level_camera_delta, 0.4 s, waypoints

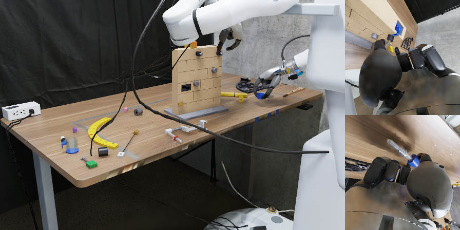R 420 447 1599, -13 99 -8, 54 0 -84, 28, tips -79 -145 223, -78 -182 224, -38 -138 130, -17 -140 127, 0 -149 119. L 219 212 1523, -42 65 63, 82 -2 57, 36, tips -57 147 220, -57 194 221, -22 149 125, -2 151 121, 15 158 110. Camera 496, 0 32 95, 100 0 0

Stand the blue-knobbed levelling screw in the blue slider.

R456364516471501543472i500499500 L454514425510459466503i500500500l500500500
